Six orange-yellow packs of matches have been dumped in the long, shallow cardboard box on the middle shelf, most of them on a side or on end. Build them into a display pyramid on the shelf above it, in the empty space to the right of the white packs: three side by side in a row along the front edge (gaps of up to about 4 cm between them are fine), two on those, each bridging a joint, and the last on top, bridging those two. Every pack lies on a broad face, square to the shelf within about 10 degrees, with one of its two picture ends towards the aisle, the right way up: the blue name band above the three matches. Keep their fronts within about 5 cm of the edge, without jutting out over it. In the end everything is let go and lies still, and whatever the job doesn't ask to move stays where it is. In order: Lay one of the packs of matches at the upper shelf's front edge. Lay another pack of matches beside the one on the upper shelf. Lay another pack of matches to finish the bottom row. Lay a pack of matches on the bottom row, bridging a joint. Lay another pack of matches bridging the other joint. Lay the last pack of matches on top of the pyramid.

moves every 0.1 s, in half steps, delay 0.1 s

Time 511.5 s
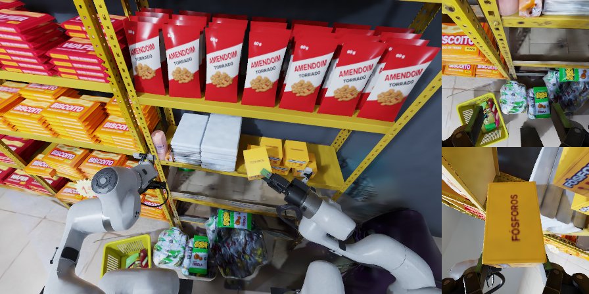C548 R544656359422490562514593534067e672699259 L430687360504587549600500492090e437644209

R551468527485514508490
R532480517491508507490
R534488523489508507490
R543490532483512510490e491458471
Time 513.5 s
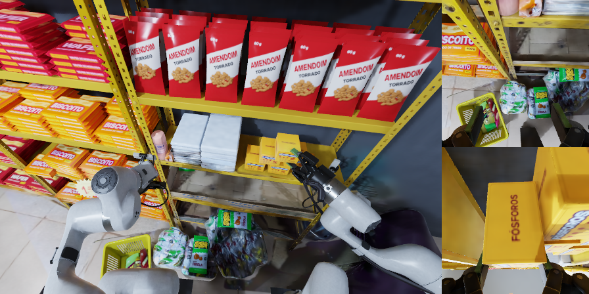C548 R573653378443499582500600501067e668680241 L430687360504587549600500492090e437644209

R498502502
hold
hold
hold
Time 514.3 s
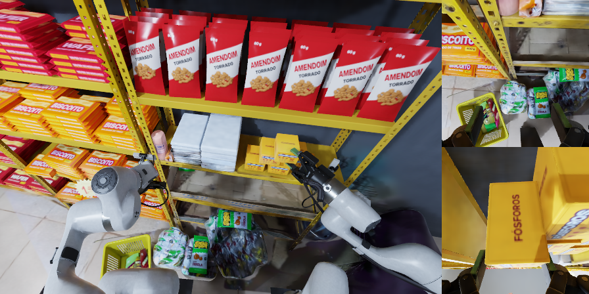C548 R573653378443499582500600501078e668679241 L430687360504587549600500492090e437644209

R484500478500500500508
R467498453
R468478459e491490475
R482458486e487464487
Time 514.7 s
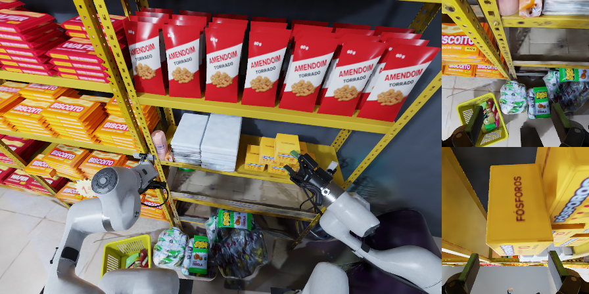C548 R569652372442499581500600501091e667679240 L430687360504587549600500492090e437644209

R491444509
R491450513
R502476518
R506494519
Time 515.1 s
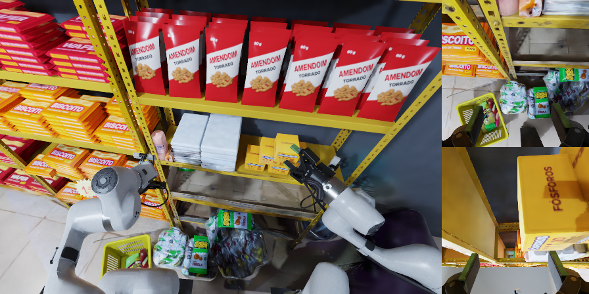C548 R567643373443499582500600501091e665672240 L430687360504587549600500492090e437644209

R502502524
R503500530
R503500532
R503502532
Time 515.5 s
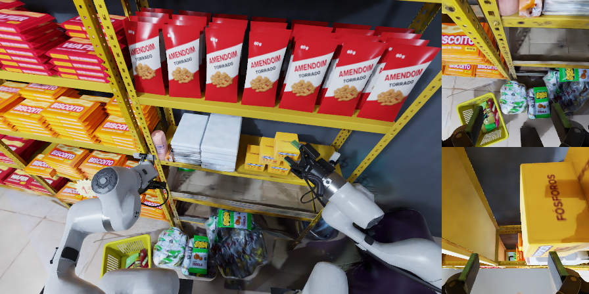C548 R568642378443499582499600501091e666671244 L430687360504587549600500492090e437644209

R502502524
R502502518e506510519
R512502481e493498467
R525500447
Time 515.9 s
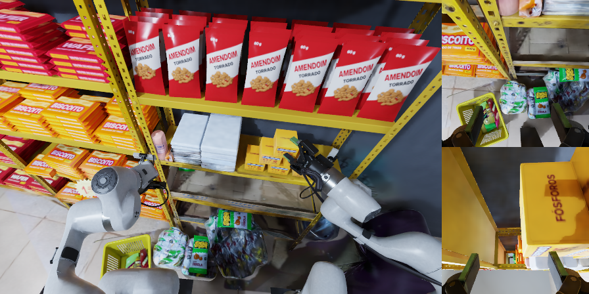C548 R568642381442499582500600501091e665670246 L430687360504587549600500492090e437644209

R533504428
R525508449
R512504465
R505498471e542618482
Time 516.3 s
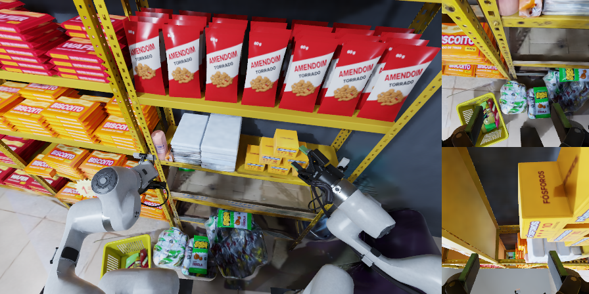C548 R574642370443499582500600501091e656660228 L430687360504587549600500492090e437644209

R513500471e573676486
R523496473e607732487
R522498480e601734486
R504504481e589722485
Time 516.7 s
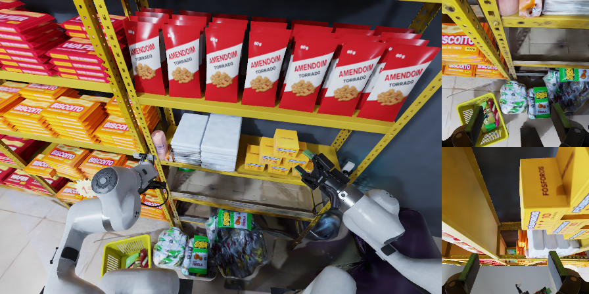C548 R576642366442499582499600501091e651656224 L430687360504587549600500492090e437644209

R502502484e589728487
R507502485e597742490
R507502487e604752491
R505500487e606760493
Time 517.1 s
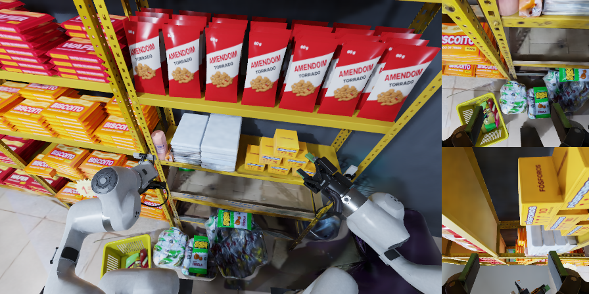C548 R577642362442499582500600501091e648655220 L430687360504587549600500492090e437644209

R501500492e608760497
Re615762502
Re619764506
Re621764508
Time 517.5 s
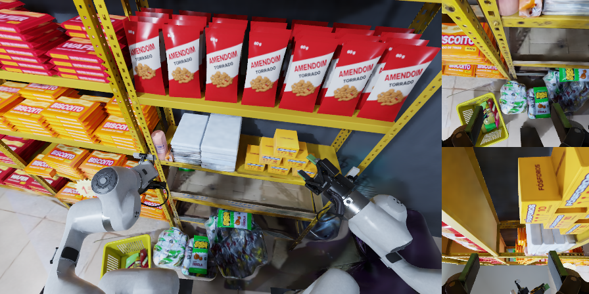C548 R578642360443499582500600501091e646654218 L430687360504587549600500492090e437644209

Re621764508
Re621766508
Re621766508
Re621766508
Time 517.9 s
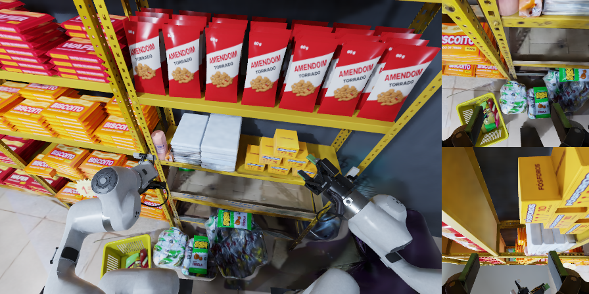C548 R577642360443499582500600501091e646654218 L430687360504587549600500492090e437644209

Re621766508
Re621766508
Re621766508
Re621766508
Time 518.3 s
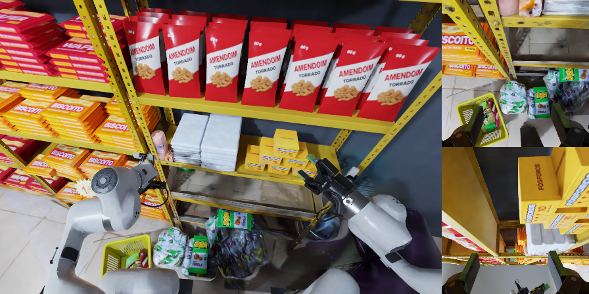C548 R577642360443499582500600501091e646654218 L430687360504587549600500492090e437644209

Re621766508
Re621766508
Re621766508
Re621766508
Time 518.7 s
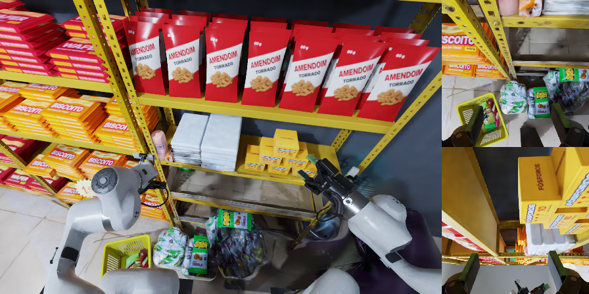C548 R577642360443499582500600501091e646654218 L430687360504587549600500492090e437644209

done
